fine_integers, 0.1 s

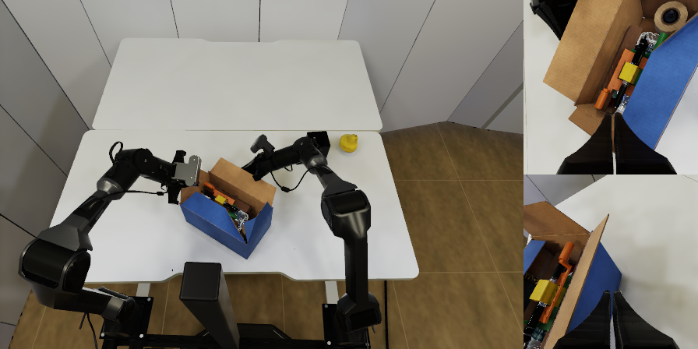R 421 7 137, -2 84 -54, 90 -22 -38, 0. L 320 140 217, 28 -44 -85, -94 5 -34, 0. Camera -144 -48 997, 54 0 -84, 4 -100 3
42062,744,13717,-18673,-11793,-6148,0,32007,14008,21733,19479,-22197,8195,0

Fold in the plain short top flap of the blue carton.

42257,758,13907,-18576,-11785,-6254,0,33969,16731,24155,19808,-22030,8267,8
